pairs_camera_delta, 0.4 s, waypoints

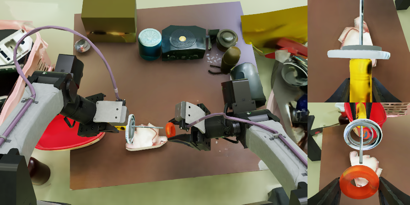R 51 72 755, -87 14 47, 9 -90 43, 41. L -102 60 774, 59 38 71, -8 91 -41, 22. Camera 852, 1 -40 -92

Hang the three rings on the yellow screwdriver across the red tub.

R: position x=-10 y=-7 z=-12 rotation rx=+1.6 ry=-2.1 rz=+0.9 grip=-41 | L: position x=+0 y=+0 z=-1 rotation rx=-0.2 ry=+0.0 rz=+0.6 grip=-22
